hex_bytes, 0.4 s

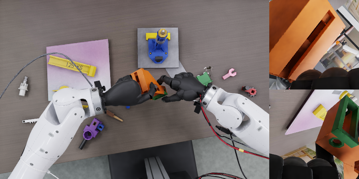R 95 978 72, -90 28 -34, 29 -21 -93, 42, tips 2 -114 199, 8 -172 195, -3 -123 118, 10 -123 107, 23 -120 99. L 18 905 81, 48 85 21, 78 -53 34, 52, tips -36 110 200, -31 173 200, -27 122 116, -12 121 111, 6 120 104. Camera 1167, 0 100 8, 100 0 0

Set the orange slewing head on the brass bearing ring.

75F7FA6988027FF7FA878800800800800800800800800800800800800800800800800800800800800800E3C800800800800800800800800800800800800800800800
